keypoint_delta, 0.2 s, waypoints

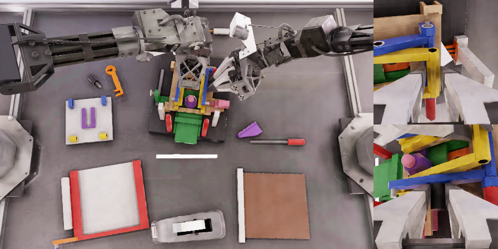R 78 731 323, -80 56 -22, 11 50 86, 13. L 24 715 372, 4 97 23, 13 -23 96, 13. Camera 798, 1 96 30, 100 -1 0

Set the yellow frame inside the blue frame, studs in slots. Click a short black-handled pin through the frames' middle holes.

R500500500501507511498493489 L500501501501497507499501490
